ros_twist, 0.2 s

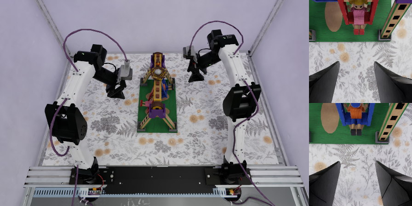R 433 -144 189, 0 76 -66, 100 1 2, 59. L 336 161 196, 0 -72 -70, -100 2 -2, 60. Camera -169 11 944, 51 1 -86, 1 -100 -1

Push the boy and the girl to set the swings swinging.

right_twist: {linear: {x: 0.001, y: 0.000, z: 0.003}, angular: {x: 0.02, y: -0.04, z: 0.00}}
right_gripper: {position: 0.060}
left_twist: {linear: {x: 0.000, y: 0.003, z: 0.000}, angular: {x: 0.00, y: 0.00, z: 0.00}}
left_gripper: {position: 0.060}
